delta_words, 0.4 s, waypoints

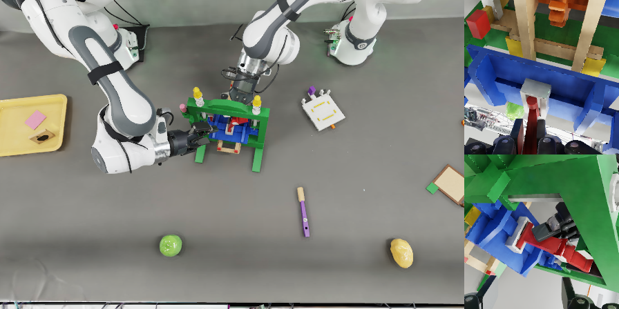R -101 824 345, 71 57 41, 50 -82 29, 60. L -34 877 418, -34 63 -70, 93 34 -15, 14. Camera 1061, -4 95 32, 100 4 0

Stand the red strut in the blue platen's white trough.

R right 0 tipaway 0 open 1 L down 8 tipaway 0 close 14
